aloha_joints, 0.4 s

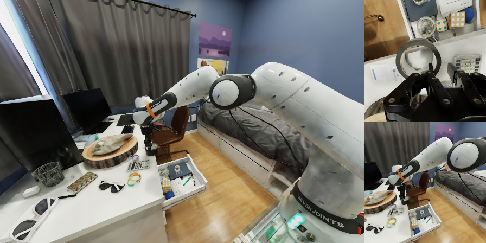R joints 29 57 7 -63 -7 120 -34, 645 424 80, 0 0 -100, -95 32 0, 34. Camera 1 476 523, 83 -40 -39, -44 -90 -1
[0.508, 0.994, 0.116, -1.096, -0.120, 2.099, -0.600, 0.38]

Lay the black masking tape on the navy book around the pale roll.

[0.511, 1.044, 0.112, -1.102, -0.120, 2.156, -0.595, 0.38]
